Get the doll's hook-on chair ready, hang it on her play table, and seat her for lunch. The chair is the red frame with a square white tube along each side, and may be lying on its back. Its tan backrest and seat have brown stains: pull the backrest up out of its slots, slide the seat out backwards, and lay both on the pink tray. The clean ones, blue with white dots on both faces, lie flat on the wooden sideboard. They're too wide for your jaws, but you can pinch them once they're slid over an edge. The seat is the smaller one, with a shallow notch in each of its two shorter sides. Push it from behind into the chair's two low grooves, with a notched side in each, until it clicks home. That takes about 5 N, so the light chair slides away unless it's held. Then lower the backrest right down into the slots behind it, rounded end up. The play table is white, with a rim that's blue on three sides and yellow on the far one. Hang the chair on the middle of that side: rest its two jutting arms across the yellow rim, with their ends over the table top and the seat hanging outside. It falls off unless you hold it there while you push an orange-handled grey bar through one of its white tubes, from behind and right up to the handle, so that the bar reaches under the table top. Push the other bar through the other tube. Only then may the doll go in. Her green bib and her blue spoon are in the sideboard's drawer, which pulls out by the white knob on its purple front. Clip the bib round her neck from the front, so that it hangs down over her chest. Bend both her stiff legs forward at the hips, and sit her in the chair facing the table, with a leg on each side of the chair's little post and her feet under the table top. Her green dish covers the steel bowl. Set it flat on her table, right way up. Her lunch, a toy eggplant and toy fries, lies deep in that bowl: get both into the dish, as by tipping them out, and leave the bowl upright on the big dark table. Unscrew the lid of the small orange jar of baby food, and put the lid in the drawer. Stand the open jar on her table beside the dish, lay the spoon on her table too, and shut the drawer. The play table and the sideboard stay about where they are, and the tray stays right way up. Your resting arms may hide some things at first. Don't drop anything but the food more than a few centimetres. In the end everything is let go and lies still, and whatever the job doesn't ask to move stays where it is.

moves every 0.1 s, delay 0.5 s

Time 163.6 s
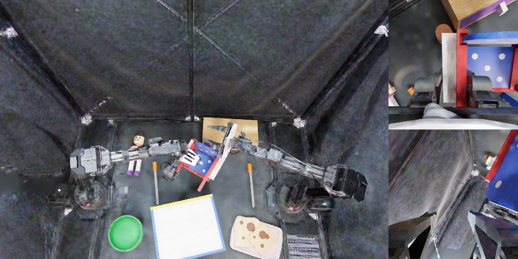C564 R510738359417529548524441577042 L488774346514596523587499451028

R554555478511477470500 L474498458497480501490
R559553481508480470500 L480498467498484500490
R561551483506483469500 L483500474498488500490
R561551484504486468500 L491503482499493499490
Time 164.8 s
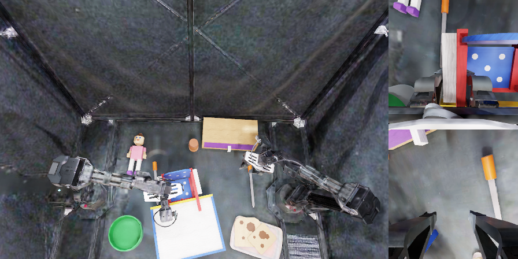C564 R558786331465594505411465530042 L462778306492598516598505521028

R497505510516490494500
R496503507512492496500
R496502505509493497500
R497502502505496498500
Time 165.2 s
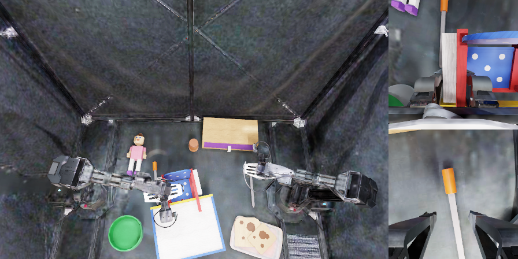C564 R569798331498597523402494516042 L463779306493598516598504521028

R499502501502498498500
R500502501
R501502501
R501502500
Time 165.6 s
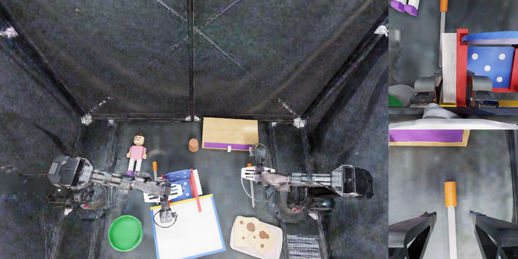C564 R569800334502592540400499507042 L463779306493598516598504521028

hold
R501503500
R501502500
hold
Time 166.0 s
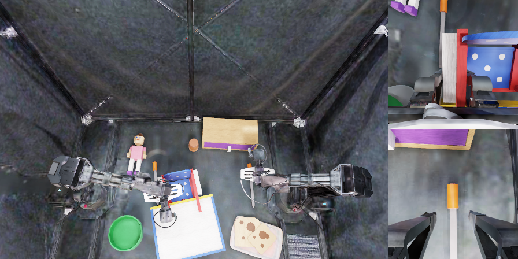C564 R568800334501590544400500504042 L463779306493598517598503520028

R501503500
R500502500
R500502500
R501502501
R501502500
hold
R501502500
R500502500
R500502500
R501502500
hold
hold
R500502500
R501503500
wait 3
R500507503 L500503499
R500512506 L500505499
R501516507 L499507498
R501517509501500500500 L498509497
R501517509 L498511498
R502517509 L497511498
R501515509 L497511498
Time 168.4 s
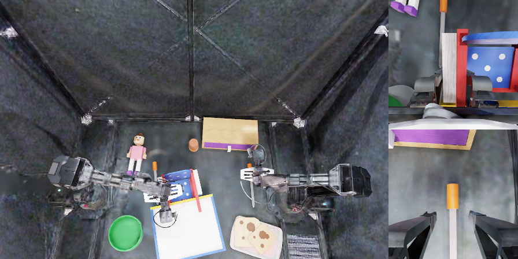C564 R568800334502590544400500503042 L463779306493598517598503520028

R501513508 L497511498
R502511506 L497511499
R502509505 L497511502
R502506503 L497509504
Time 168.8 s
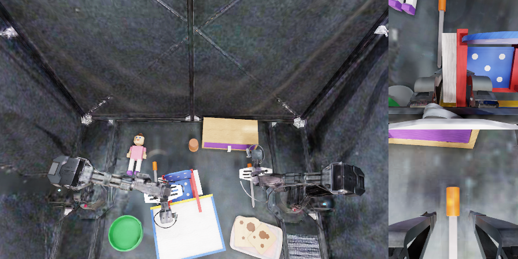C564 R568806337502589545400501503042 L463780306495598517598502520028

R503505502 L496508505
R500500500500500500500 L500500500500500500490
R500500500
R501496497
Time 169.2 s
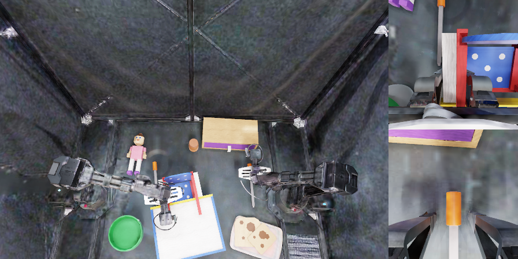C564 R567811340501589545400500502042 L463782304495599516598501519028

R501497497
R501497498
R500498499
hold
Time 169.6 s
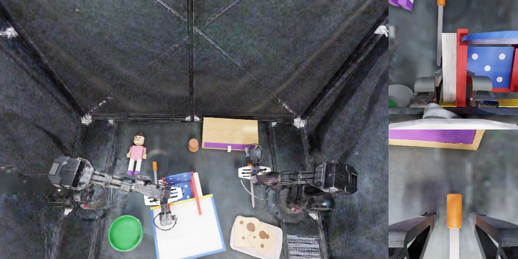C564 R567811340501589546400500502042 L463782304495599516598501520028

hold
hold
hold
hold
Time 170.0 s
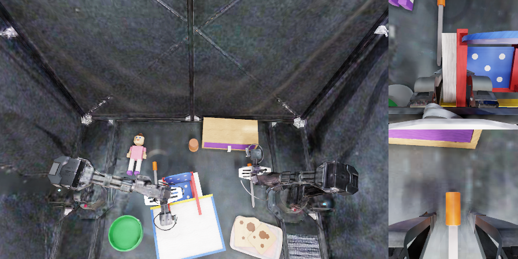C564 R568810340501589545400500503042 L463782304495599516598501520028

hold
hold
R501499501500500500460
R502499501500500500460
R502499500500501500472
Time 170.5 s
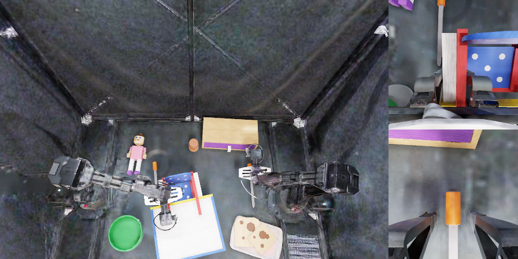C564 R568810339501589545400500503042 L463782304495599516598501520028

R502500500500501500481
R501501501500500500481
R501501501500500500481
hold
hold
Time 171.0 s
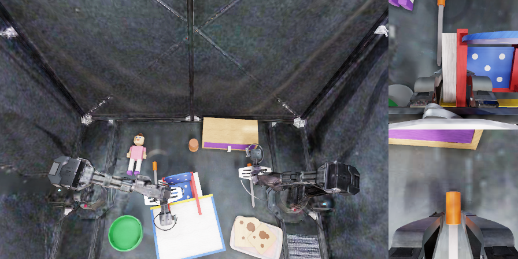C564 R568810339501589545400500502020 L463782304495599516598502520028

hold
R502501500
hold
hold
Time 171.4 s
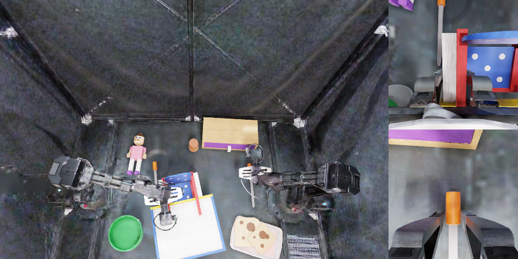C564 R568810339500589545400499502020 L463782304495599516598502520028

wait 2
R500486501 L499503501
R499473501 L498504501500500501490
R485462507501501502490 L498506501
R472459512502501505490 L498508500
R454458521503500507490 L498507500
R443457528504500509490 L498506500
R438457532504500509490 L497505500
R437456535505499509490 L497504501
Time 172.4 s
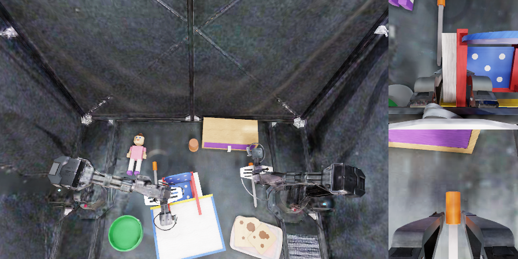C564 R568805339501589545400501501020 L463782304495599516598501520028

R440455537506499509490 L497504500
R441453539506499510490 L498504500
R443453541506499509490 L498504500
R445455542506500508490 L497504501
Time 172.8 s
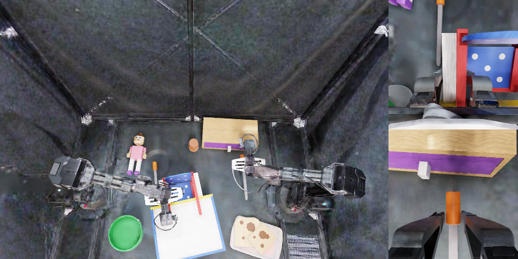C564 R553791347495587549400494500020 L464783304495599516598501520028

R445463538504499505490 L497504500
R445470536503498502490 L497503501
R441483530499497498490 L497503500
R439494526496496495490 L499502500
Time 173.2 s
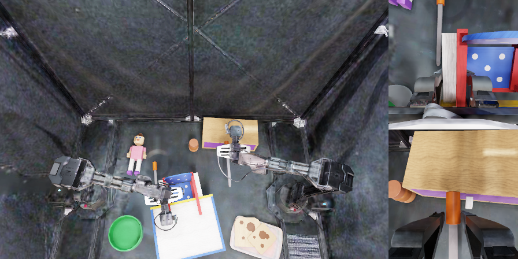C564 R533777359486583554401485497020 L464783304495599516598501520028

R442509518493495493490
R446518511492494492490
R457519504492494493490
R465515501493494495490
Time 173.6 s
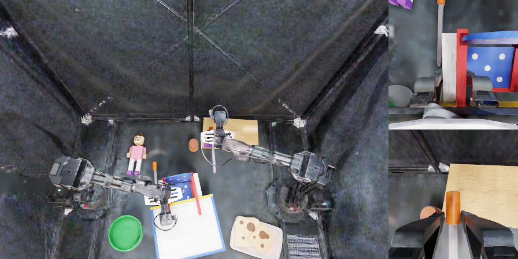C564 R515767372483581556402484494020 L463784304495599516598502520028

R474508497495495498490
R480502495497496500490
R487493492499498502490
R492488489500499503490
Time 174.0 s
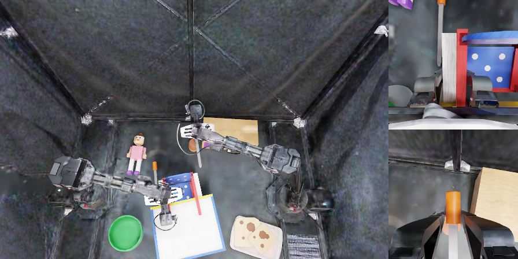C564 R496775378490588547401496487020 L463784304495599516598502520028

R494485492501499504490
R495484495501499504490
R496483498501500504490
R496483499501500504490
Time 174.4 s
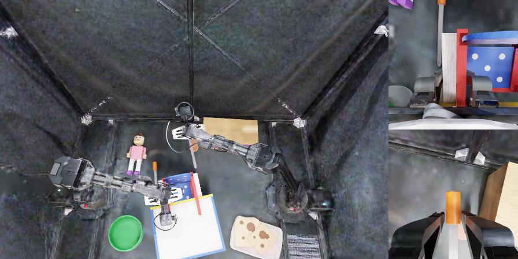C564 R490783378494591540402502483020 L463784304494599516598502520028

R496482499501500504490
R495483499501500504490
R496483500502500505490
R495482499502500505490
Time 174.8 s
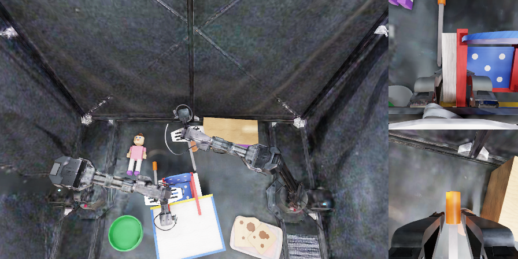C564 R489784376495592539402502482020 L463784304494599516598502520028

R495482499501499504490
R496482500501499504490
R495482499501499504490
R495480500502500505490
R495481500502500505490
R496481501502500504490
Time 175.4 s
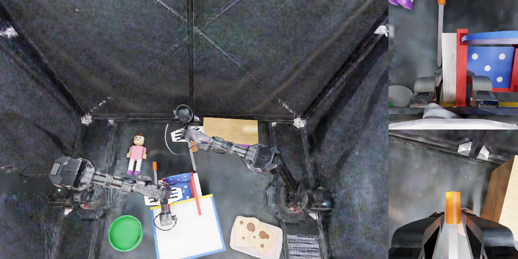C564 R489784376495592539402502482020 L463784304494599516598502520028

R496481500502499504490
R496481500502500504490
R495481500502499504490
R496481500502500505490
R496481500502500505490
R495481500502500504490
R495480500502499504490
R496480500501500504490
R495481500502500505490
R494480500502499505490
R494480501502499505490
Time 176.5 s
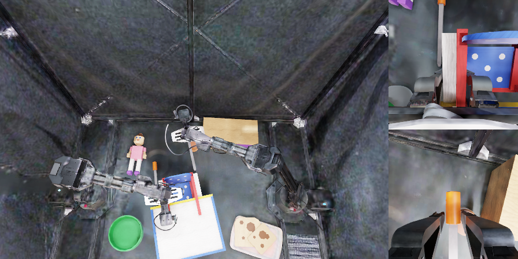C564 R489784376495592539402502482020 L463784304494599516598502520028

R495481499501499504490
R495481500501500504490
R495480500502500505490
R495480500502499505490
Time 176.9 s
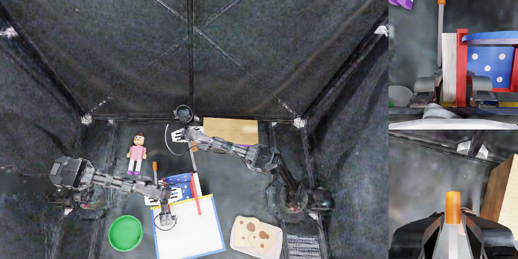C564 R489784376495592539402502482020 L463784304494599516598502520028

R494481500502499505490
R495481500502499504490
R496481500502500504490
R496481500502500504490
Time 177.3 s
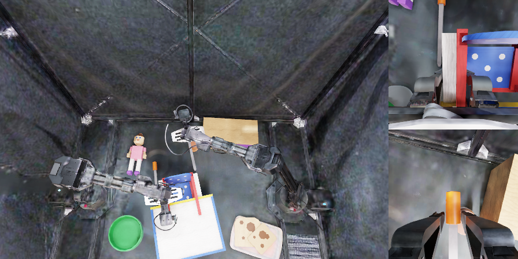C564 R489784376495592539402502482020 L463784304494599516598502520028

R495481499501499504490
R496481500501499504490
R495481499502499505490
R495481500502500505490
R495481500502500504490
R495481500502500504490
R495481500501500504490
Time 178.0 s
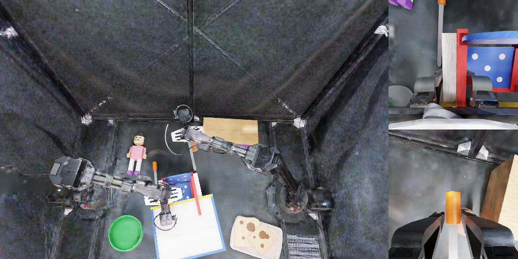C564 R489784376495592539402502482020 L463784304494599516598502520028

R495481500501500505490
R494481500502499505490
R494481500502499505490
R495481500502499505490
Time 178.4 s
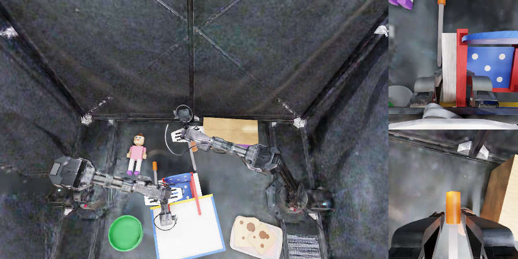C564 R489784376495592539402503482020 L463784304494599516598502520028

R496482499501500504490
R496481499501500504490
R496482499501500504490
R495481500502499504490
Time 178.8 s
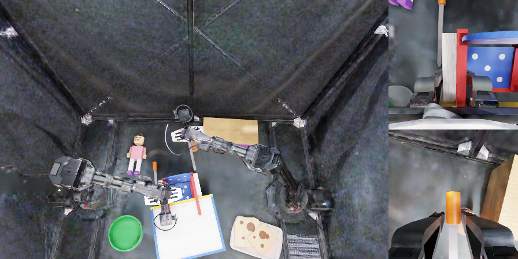C564 R489784376495592539402502482020 L463784304494599516598502520028

R495481500502499505490
R493476497502499506490
R493472495502500506490
R493469493503500506490
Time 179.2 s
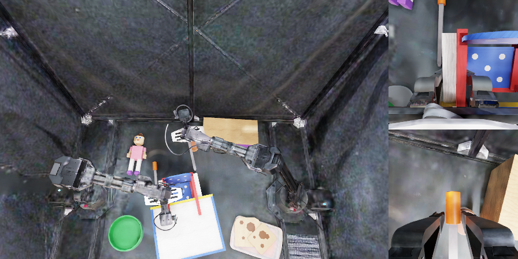C564 R489784376495592539402502482020 L463784304494599516598502520028

R493467492503500507490
R493467495503500507490
R495471498502500506490
R495474500502500506490
R495474500502500506490
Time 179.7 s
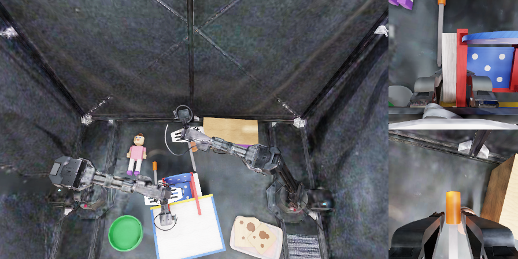C564 R489784375495592539402502482020 L463784304494599516598502520028

R494474500502499506490
R495475501502500506490
R495474500502500506490
R495474500502500506490
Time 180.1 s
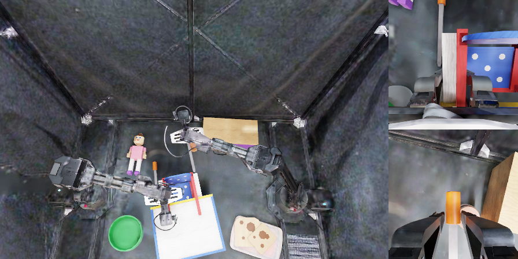C564 R488782373494592540402502482020 L463784304494599516598502520028

R494474500502500506490
R495474500502499506490
R495474500502500506490
R494474500502500506490
R495474501502500506490
R495474501502500506490
R495475501502500506490
R494474500502499506490
R495474500502499506490
R494474500502500506490
R495474500502500506490
R495474500502499506490
R495475500502499506490
R495474501502500506490
R495475500502500506490
R495475500502500506490
R495476500502500505490
R495472499503500506490
R495469498503500506490
R495469497503499506490
R496470494503499506490
R496471493503499506490
R497474493502500506490
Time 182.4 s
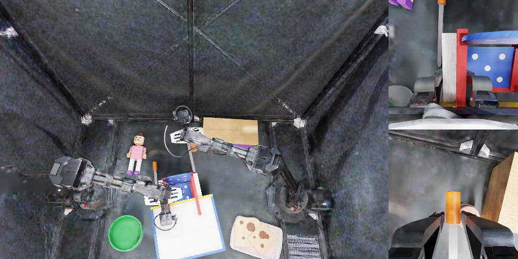C564 R488782373494592540402501482020 L463784304494599516598502520028

R497476492502500505490
R498477492502500505490
R499476493502500505490
R498477492502499505490
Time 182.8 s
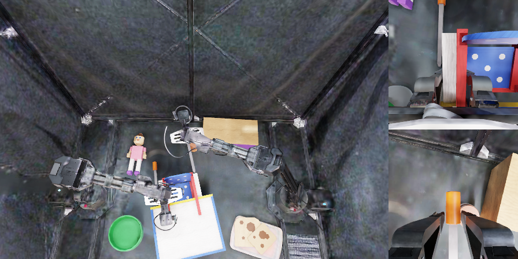C564 R488780372494591541402501482020 L463784304494599516598502520028

R499477491502499505490
R498477492501499505490
R497477490501499506490
R497476489501500506490
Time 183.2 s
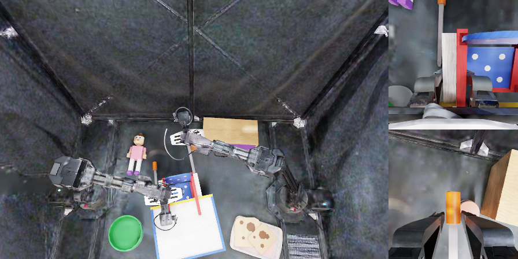C564 R488780370494591541402501482020 L463784304494599516598502520028

R497476489502499506490
R496475487502499506490
R497476485501498505490
R497478489501499505490
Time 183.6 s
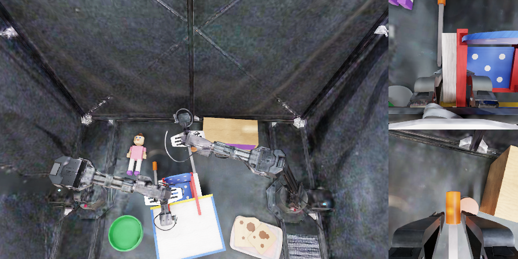C564 R489780369494591541402502482020 L463784304494599516598502519028

R498478491501500505490
R499478491501500505490
R498478490501499505490
R498478489502499505490
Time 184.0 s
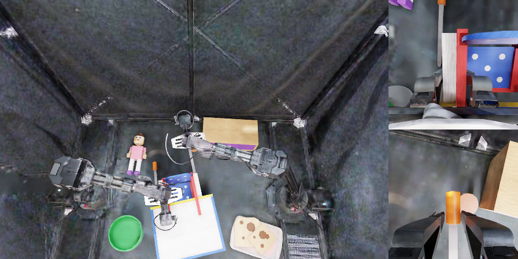C564 R489780366494591541402501482020 L463784304494599516598502519028

R498478490502500505490
R497479491502499505490
R498479491501499505490
R498480490501499505490
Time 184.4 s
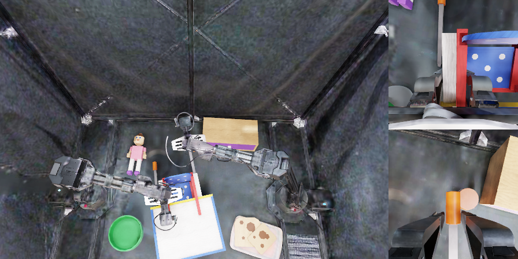C564 R490780364494591541402501482020 L463784304494599516598502519028

R498479492501500505490
R498479492501500505490
R499480490501500505490
R498480491501500505490
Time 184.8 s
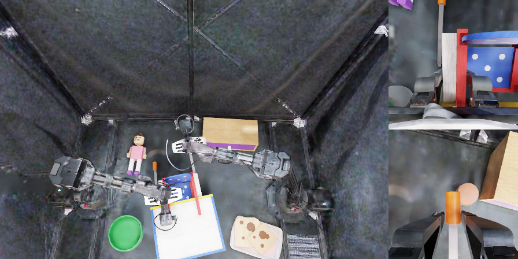C564 R490779361494591541402501482020 L463784304494599516598502519028

R498480489501499505490
R498480490501499506490
R497480490501499505490
R498480490501500505490
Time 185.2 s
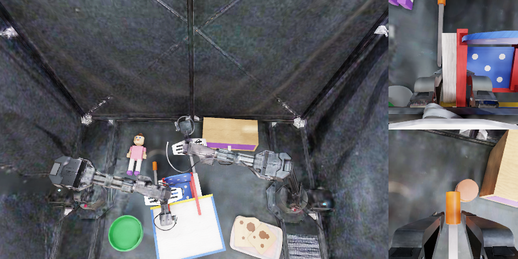C564 R491779359494591541402501482020 L463784304494599516598502519028

R499480491501500505490
R498480491501499505490
R498480490501499505490
R498480490501500505490
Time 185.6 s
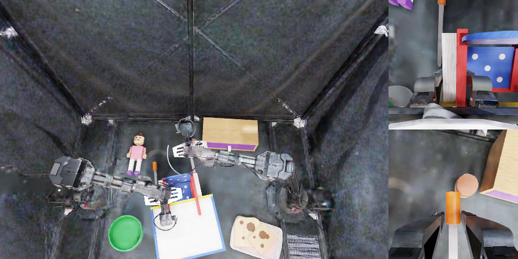C564 R491779356493591541402501482020 L463784304494599516598502519028

R497480491501500506490
R498481494501500505490
R497481495501499505490
R497481497501499505490
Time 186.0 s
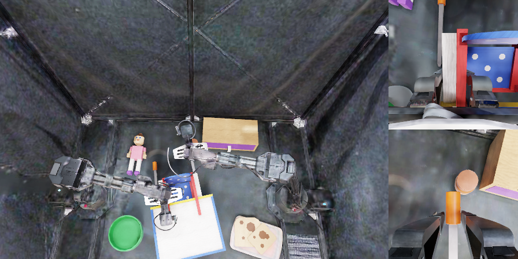C564 R492779354494591541402501482020 L463784304494599516598502519028

R497481497501500505490
R497481497501500505490
R497481497501499505490
R496480498501500505490
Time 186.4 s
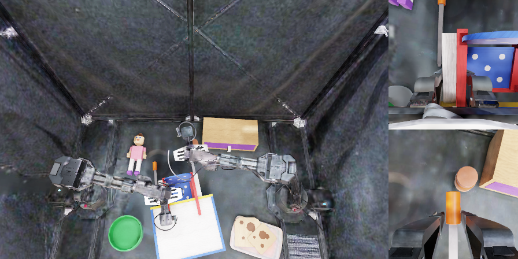C564 R492779352494591541402501482020 L463784304494599516598502519028

R496480498501500505490
R496481498501500505490
R496480498501499505490
R496480498501499505490
R496480498501499505490
R496480498501499505490
R496481498501499505490
R496480498501499505490
R496481498501499505490
R496481498501499505490
R496481498501499505490
R496480498501499505490
R496481498501499505490
R496480498501499505490
R496480498501499505490
R496481498501499505490
R496481498501499505490
R496481498501499505490
R496481498501499505518
R497481498501500504518
R497481498501500505515
R496482498501499505500
R496481498501499505500
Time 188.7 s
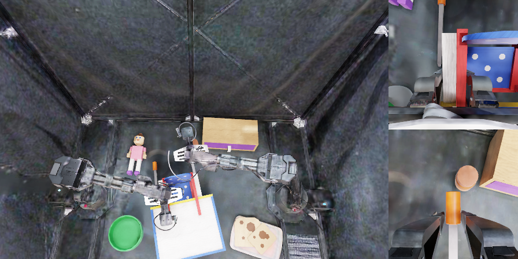C564 R492779352493591541402501482020 L463784304494599516598502519028

R497481499501500504500
R497482499501500504500
R497482499501499505500
R495481499501499505500
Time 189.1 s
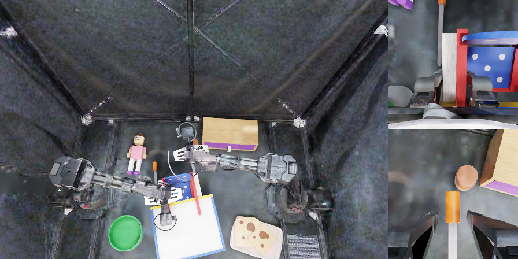C564 R492779352493591541402501482037 L463784304494599516598502520028

R495484502495498507505
R494486507489498509505
R493487515482497513500
R492487522477498515500
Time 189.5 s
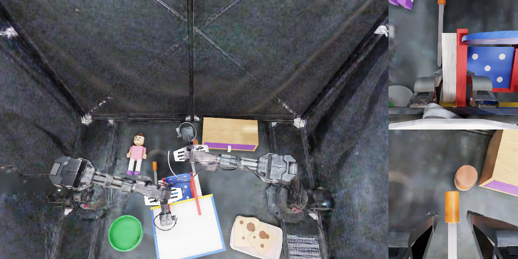C564 R492779352493591541402501483037 L463784304494599516598502520028

R490486523475498517500
R489488522474498517500
R489493518475497515500
R489493516477497514500
